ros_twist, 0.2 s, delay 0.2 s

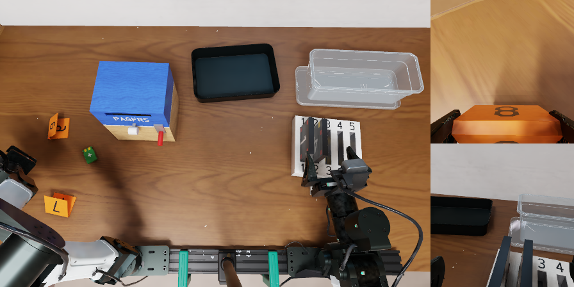R 243 -227 181, 99 10 -8, 10 -99 6, 91. L 240 594 76, 43 63 -64, 83 -56 1, 66. Camera 62 33 786, 32 0 -95, 1 -100 0

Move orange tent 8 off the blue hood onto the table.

right_twist: {linear: {x: 0.000, y: 0.000, z: 0.000}, angular: {x: 0.00, y: 0.00, z: 0.00}}
right_gripper: {position: 0.091}
left_twist: {linear: {x: -0.001, y: 0.001, z: -0.025}, angular: {x: 0.01, y: -0.01, z: 0.00}}
left_gripper: {position: 0.061}
